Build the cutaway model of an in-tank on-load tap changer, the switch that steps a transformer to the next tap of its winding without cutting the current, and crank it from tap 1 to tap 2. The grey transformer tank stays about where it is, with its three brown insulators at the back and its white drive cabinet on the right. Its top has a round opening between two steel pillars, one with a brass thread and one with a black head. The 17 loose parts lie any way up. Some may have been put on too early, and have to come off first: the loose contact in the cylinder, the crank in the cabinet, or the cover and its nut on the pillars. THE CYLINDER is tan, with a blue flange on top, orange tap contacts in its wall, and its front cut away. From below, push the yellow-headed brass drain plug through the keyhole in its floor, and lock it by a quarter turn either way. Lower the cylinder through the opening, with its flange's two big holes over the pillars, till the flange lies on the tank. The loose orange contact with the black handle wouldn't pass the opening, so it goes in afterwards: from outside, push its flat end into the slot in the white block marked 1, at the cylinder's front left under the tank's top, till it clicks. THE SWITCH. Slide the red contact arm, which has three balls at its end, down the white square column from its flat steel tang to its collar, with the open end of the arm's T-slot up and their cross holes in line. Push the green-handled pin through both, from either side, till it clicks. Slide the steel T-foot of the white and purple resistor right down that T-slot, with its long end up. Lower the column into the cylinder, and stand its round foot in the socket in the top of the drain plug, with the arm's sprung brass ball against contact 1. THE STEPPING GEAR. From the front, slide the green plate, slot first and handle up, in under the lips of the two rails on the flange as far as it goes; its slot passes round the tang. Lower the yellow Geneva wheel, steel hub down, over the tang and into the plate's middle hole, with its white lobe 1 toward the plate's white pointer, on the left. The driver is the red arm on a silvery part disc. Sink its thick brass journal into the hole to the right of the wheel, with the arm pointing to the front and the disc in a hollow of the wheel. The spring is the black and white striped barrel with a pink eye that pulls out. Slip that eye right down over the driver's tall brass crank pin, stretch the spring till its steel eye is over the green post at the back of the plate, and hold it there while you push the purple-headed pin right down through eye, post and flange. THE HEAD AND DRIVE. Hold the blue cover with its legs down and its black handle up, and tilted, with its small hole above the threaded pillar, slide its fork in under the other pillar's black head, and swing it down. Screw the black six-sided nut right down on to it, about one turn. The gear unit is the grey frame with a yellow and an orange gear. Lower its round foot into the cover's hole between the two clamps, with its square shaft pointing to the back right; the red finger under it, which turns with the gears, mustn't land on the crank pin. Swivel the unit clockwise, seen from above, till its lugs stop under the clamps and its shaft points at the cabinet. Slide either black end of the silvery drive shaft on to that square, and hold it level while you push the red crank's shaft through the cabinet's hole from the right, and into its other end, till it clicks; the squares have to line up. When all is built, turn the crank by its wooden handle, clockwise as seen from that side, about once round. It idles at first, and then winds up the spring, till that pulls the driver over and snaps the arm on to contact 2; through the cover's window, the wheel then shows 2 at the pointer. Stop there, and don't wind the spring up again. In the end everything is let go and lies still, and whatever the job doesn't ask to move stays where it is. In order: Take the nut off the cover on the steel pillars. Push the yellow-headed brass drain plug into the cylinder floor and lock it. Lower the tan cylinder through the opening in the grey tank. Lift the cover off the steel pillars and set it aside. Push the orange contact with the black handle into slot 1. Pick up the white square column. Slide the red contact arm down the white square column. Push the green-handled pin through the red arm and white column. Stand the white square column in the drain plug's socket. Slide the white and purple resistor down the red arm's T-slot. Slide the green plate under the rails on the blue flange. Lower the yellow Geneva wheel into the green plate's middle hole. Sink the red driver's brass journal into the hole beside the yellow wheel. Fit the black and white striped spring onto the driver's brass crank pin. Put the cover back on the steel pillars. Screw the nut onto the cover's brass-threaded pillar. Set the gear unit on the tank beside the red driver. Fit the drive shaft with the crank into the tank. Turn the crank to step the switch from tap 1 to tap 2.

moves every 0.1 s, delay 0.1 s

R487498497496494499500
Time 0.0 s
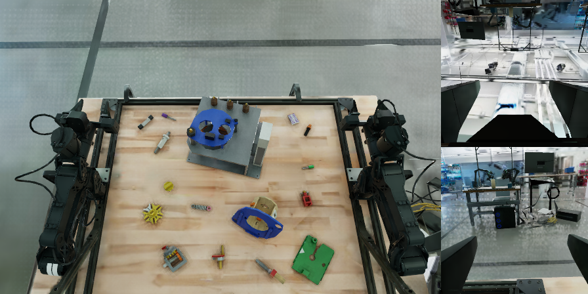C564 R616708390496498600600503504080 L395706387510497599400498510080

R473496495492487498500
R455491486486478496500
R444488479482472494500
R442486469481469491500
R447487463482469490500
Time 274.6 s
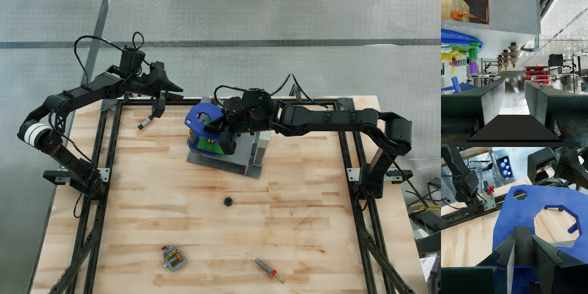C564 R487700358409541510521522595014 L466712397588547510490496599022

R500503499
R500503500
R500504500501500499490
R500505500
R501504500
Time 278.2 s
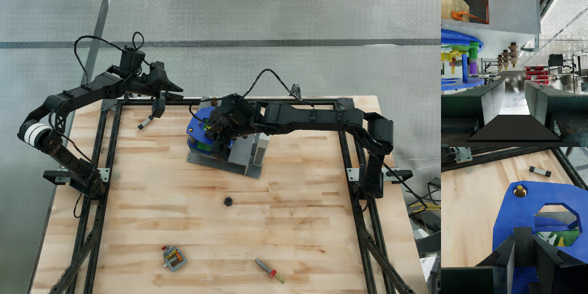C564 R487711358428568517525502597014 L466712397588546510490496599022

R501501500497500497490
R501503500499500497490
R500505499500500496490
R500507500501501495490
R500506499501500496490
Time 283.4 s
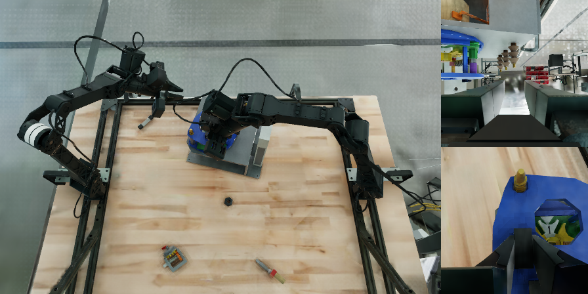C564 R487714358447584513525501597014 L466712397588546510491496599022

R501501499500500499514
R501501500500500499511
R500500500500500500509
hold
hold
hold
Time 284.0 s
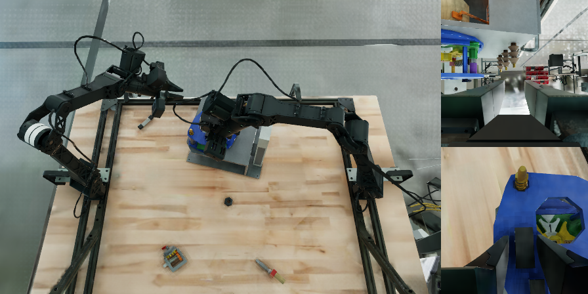C564 R488715358448584513525501597024 L466712397588546510491496599022

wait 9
R503495499
R506490499
R512483493501499499540
R517479488502498497540
R519486467510490489540 L511497496493498500522
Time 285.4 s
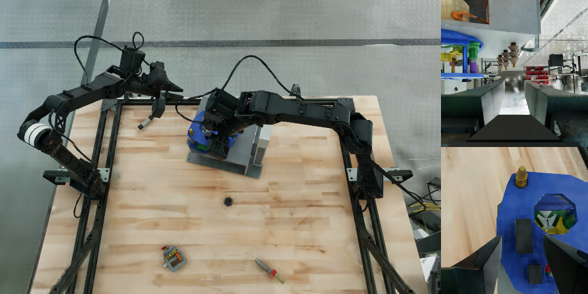C564 R491710356448585513525500597047 L466712397588546510491496599022

R520497451517483481523 L522493492485497500522
R517509447521478478511 L539486483474495501513
R514517454521478479500 L550482475468494503500
R511522461522479481500 L554480467466493505500
R511523462522478481500 L552480464467492506500
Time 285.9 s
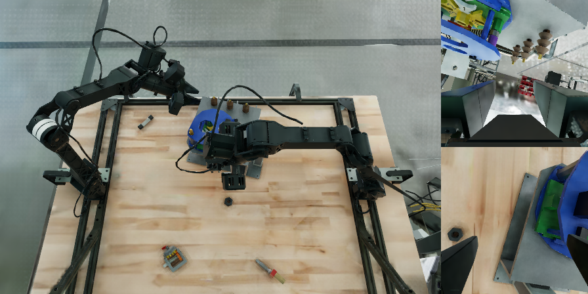C564 R500711334469591527488468594079 L483706389586550499483531593043

R510523464522477482500 L549481460468492507500
R509522466522477482500 L546482456469492508500
R508521467523477483500 L542483452471491509500
R508521468523476484500 L539484449472491510500
R509519468523476484500 L535490445473490512500
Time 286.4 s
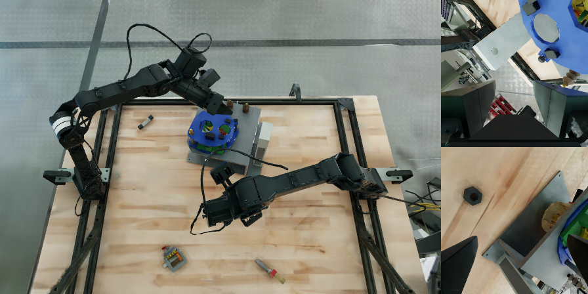C564 R505722317480584551441448562079 L506697368580557482464570562043

R509517468523476484500 L531496443474489515500
R508514468523476485500 L527504441477488517500
R509512467523476486500 L523509439478488519500
R507511473519481489500 L515521442484488522500
R505508479514486492500 L509530443488488524500
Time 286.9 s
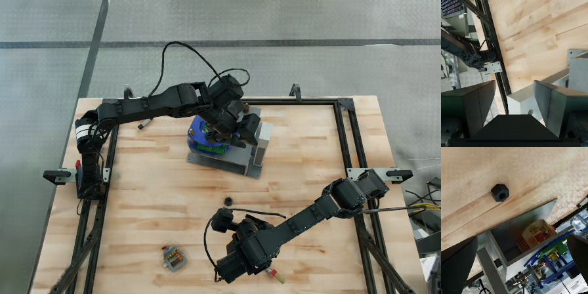C564 R509729301472566570413452510079 L520698338567569471435573521043

R503504490507493496500 L500544455496489525500
R501501496503498499500 L493553463501491525500
L485559477508495525500
L479561487511499524500
L472561492514502525500
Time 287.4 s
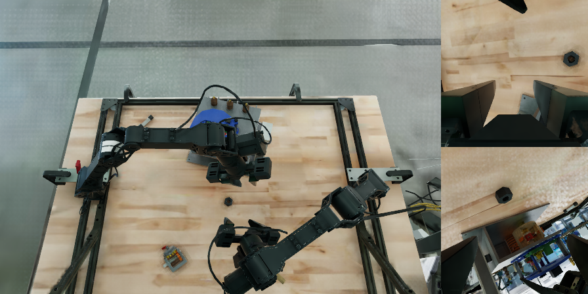C564 R511730298469561573410457498079 L517722319536591480408538509043

L469561493516503525500
L472547496514503520500
L478534500511503515500
L489516502506501508500
L496505500502500503500
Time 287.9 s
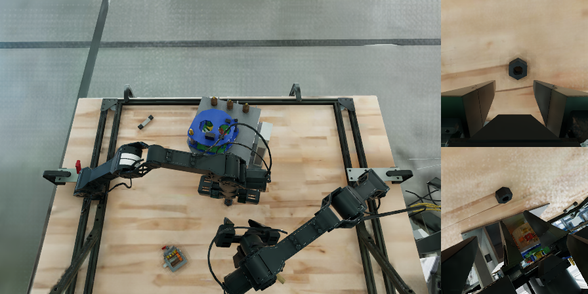C564 R511730298469560573410457498079 L504745317502600499402502519043

hold
hold
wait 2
L501510501
L501517502
L500517501499500500500
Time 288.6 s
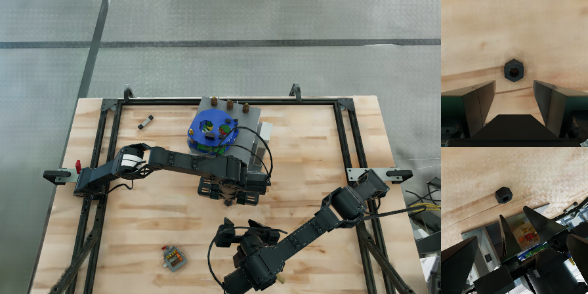C564 R511730298469560573410457498079 L504748317501600501402501519043

L500513500
L501511499
L500510500
L500506500
L500504500
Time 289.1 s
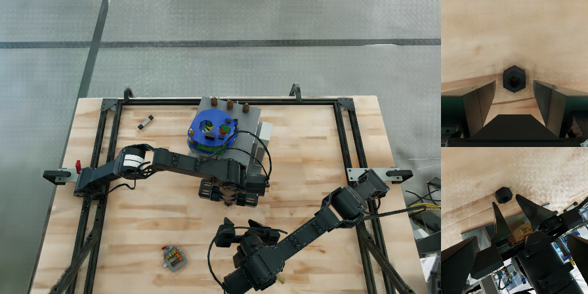C564 R511730298469560573410457498079 L504754317501600500402501518043

L500504500
L500506500
L500506500
L500504499
L500504500
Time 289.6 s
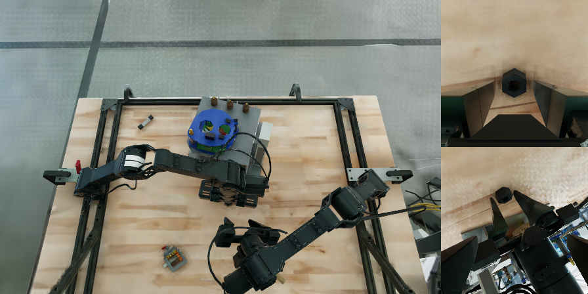C564 R511730298469560573410457498079 L504756317501600500402501519043

L499503500
L499502500
hold
L500501499500500500460
L500501499500500501460
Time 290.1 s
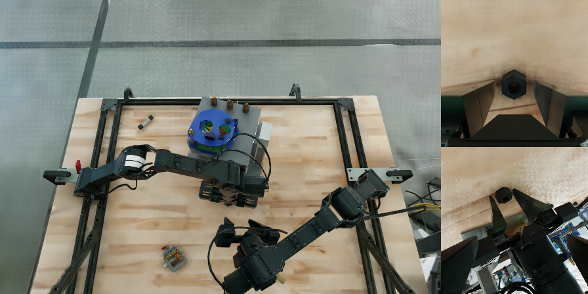C564 R511730298469560573410457498079 L504757317501600500402501519037

L500500499500500500470
L500500500500500500476
L499501500500500500476
L500500499500500500476
hold
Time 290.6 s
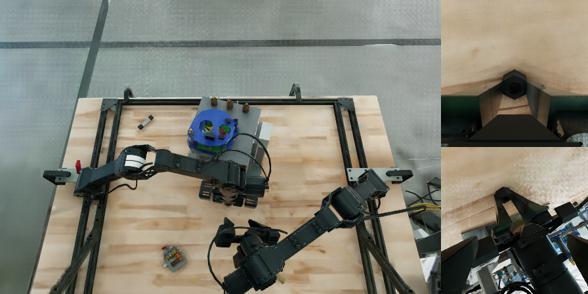C564 R511730298469560573410457498079 L504757317501600500402501519025

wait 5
L500494500
L500488501
L503475503500497498490
L504465505500495496490
L509453516501486490490
L514445526501477484490
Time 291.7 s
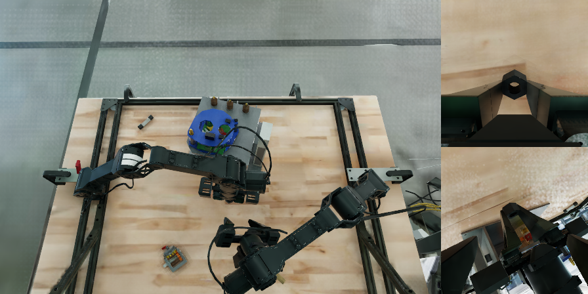C564 R511730298469560573410457498079 L505746318504600500401504513025

L514442532500473481490
L511441532500473481490
R498496505496504505500 L506441532499473481490
R496494509492509510500 L503440532498473480490
R494489516486516517500 L496441534496472481490
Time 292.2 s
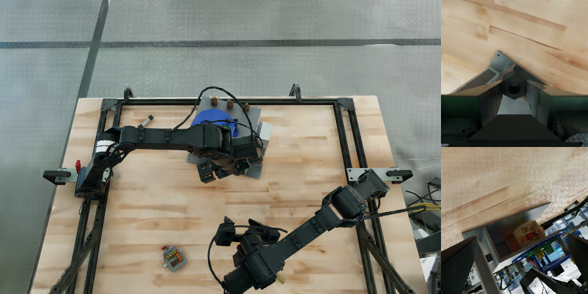C564 R510730299469561573411454502079 L511718333533594510411534469025

R493486519482520521500 L491444537495471482490
R493485521481523523500 L482454537492468486490
R492484521481523524500 L475462537490467488490
R493484521481523524500 L468480534487467495490
R493483521481523523500 L464495531484468500490
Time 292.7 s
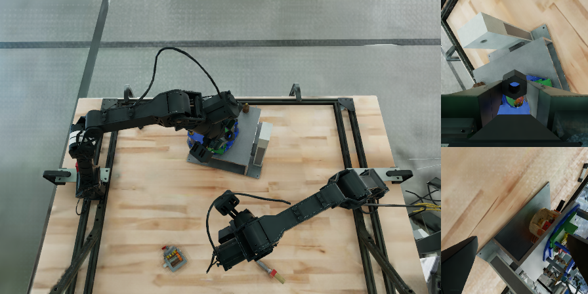C564 R506723308470571564443433547079 L504695351547586522451546426025

R493483521481523523500 L460512524482470507490
R493481521481524523500 L459522518481472511490
R494480521481524523500 L458526512481473514490
R494479522481523524500 L458525510481473515490
R495477522481523524500 L465518506486477512490
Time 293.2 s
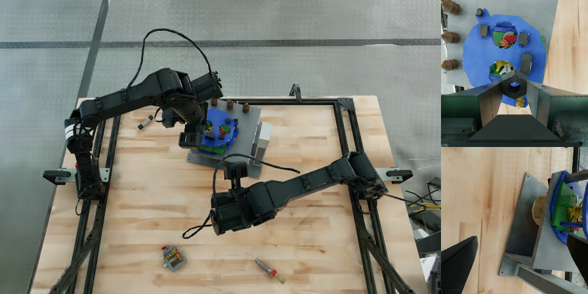C564 R503714318464576554497442581079 L483702361522597513492515401025

R495477523481523523500 L473513504490483509490
R496475523480523523500 L486505501495492504490
R497475523480523523500 L495501502498497501490
R498474523480522523500
R499472524480522524500
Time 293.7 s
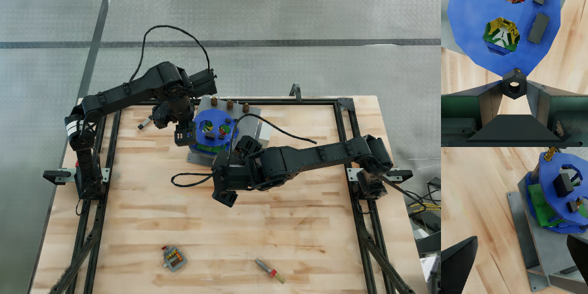C564 R500702330454576545549480585079 L474707362509599504511503401025

R500470525480521524500
R501469525480521524500
R501475520483517519500
R502481515487513514500
R501490507494506507500
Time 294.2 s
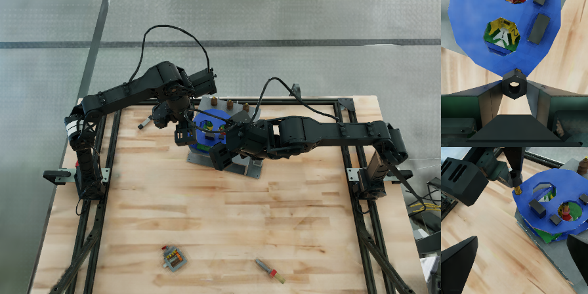C564 R499688341441570541575527561079 L474707362510599504512503401025

R501496502498502503500
R500500500
hold
hold
hold
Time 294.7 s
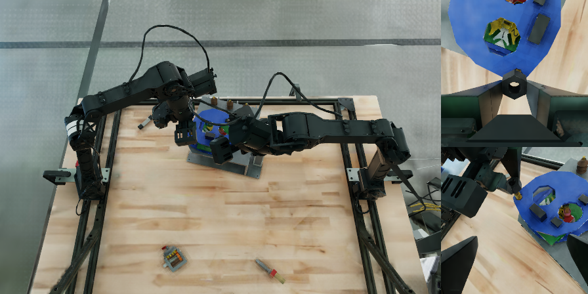C564 R499686342440569540575533557079 L474707362510599504512503401025

hold
L499501499502502501490
L499501498503503501490
L499503498501502502490
L499505499
L499505500
L499506500499500502490
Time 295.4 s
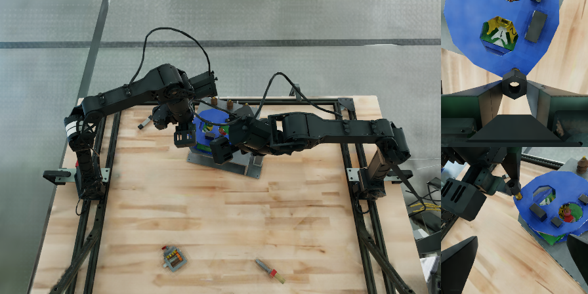C564 R499686342440569540575533557079 L474708361508600505509505401025

L500506500
L500505500
L500505500500500502490
L500506500
L500506500499500502490
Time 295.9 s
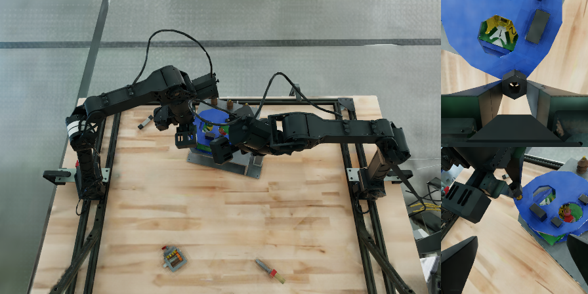C564 R499686342440569540575533557079 L474710361506600505509504400025

L499506499
L499506499499500502490
L499506500499500503490
L500506500
L500505500
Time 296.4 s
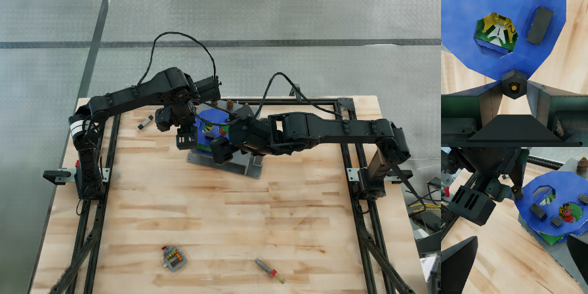C564 R499686342440569540575533557079 L474712361503600503509503400025

L500504500
hold
hold
L500502500
L500500500
hold
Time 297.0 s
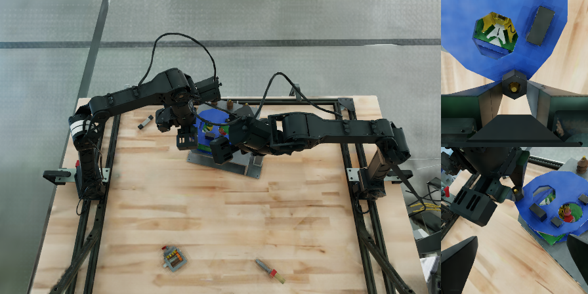C564 R499686342440569540575533557079 L474713361503600503509503400025

hold
hold
hold
L500501500500512500490
L499501500501524500490
L500502500501542500490
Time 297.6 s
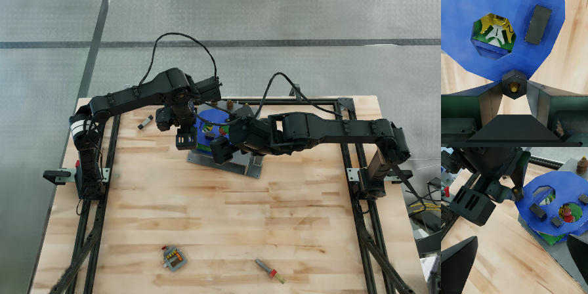C564 R499686342440569540575533557079 L474713361503600503499503400025

L500501500501554501490
L499502499501560502490
L499502499501560501490
L499502499501560501490
L500501499501560502490
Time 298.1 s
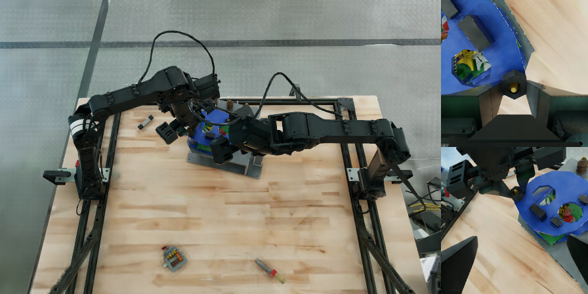C564 R499686342440569540575533557079 L474713362505600500418504442025

L500501500501560502490
L499501500500560501490
L499502499501560500490
L499502500502560499490
L499502499503560500490
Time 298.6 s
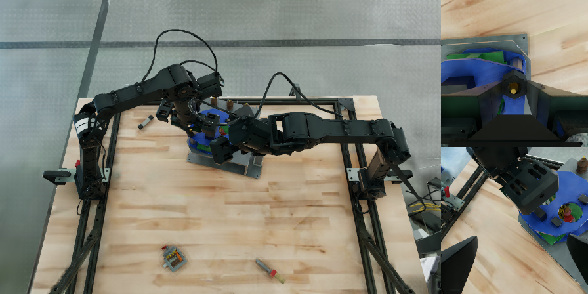C564 R499686342440569540575533557079 L474714362504600497409505542025

L499502500504560500490
L499501499503540500490
L498501500501520500490
L498501500500505501490
L499501499
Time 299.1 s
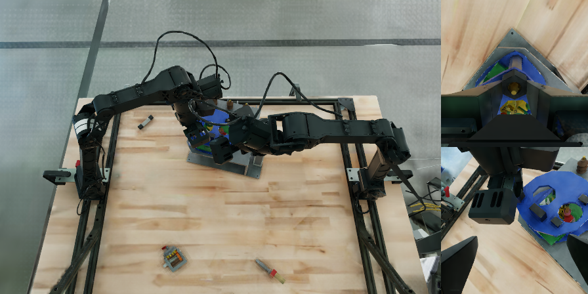C564 R499686342440569540575533557079 L475714362504600499457503590025

hold
hold
L498501499
hold
hold
L498501500
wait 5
L498501500500500501514
L498501499499500501513
L499501499500500501511
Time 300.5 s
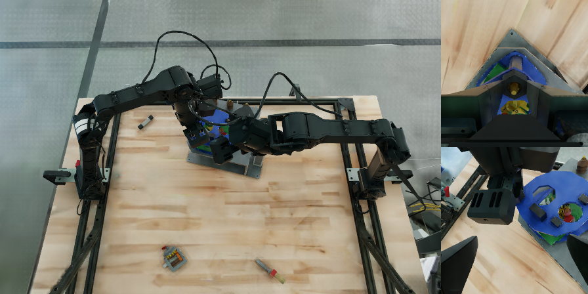C564 R499686342440569540575533557079 L474714362503600498458503591031

hold
hold
hold
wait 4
L499500500500499501500
L499499501501498502500
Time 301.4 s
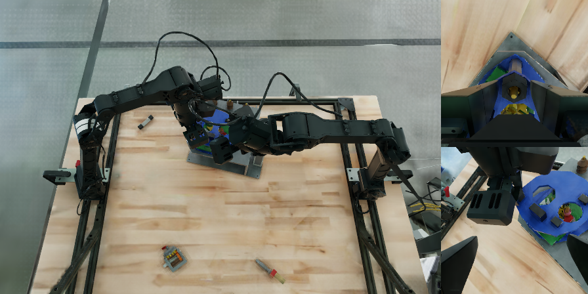C564 R499686342440569540575533557079 L474714361502600498458502591036

L500499501501498502464
L500499500501499501464
L500500500500500500475
L500501500500501500475
L499501500500500500475
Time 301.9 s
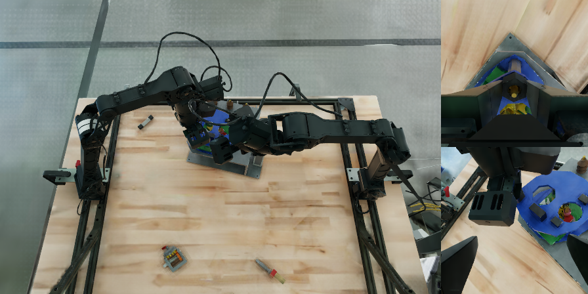C564 R499686342440569540575533557079 L474714361500600499456501590026

hold
hold
hold
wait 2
L500501500500508500490
L500500500500516500490
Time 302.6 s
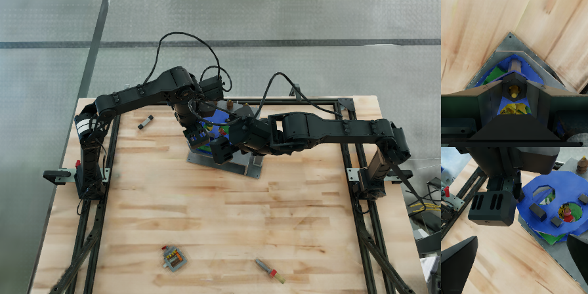C564 R499686342440569540575533557079 L474714361500600499457501590026

L500500500500521500490
L500501500500521500490
L500501501500521500490
L500501501500521500490
L500500500500521500490
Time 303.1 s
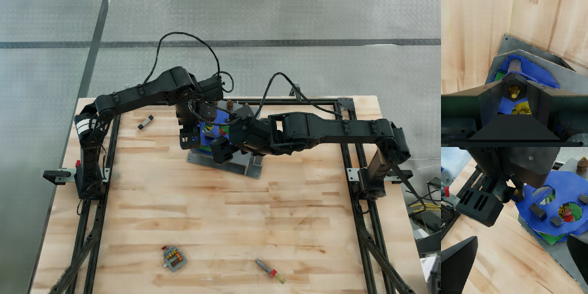C564 R499686342440569540575533557079 L474714362501600499491501600026

L500500500501521500490
L500501500501521500490
L500501500500521500490
L500501500500521501490
L500500501501521501490
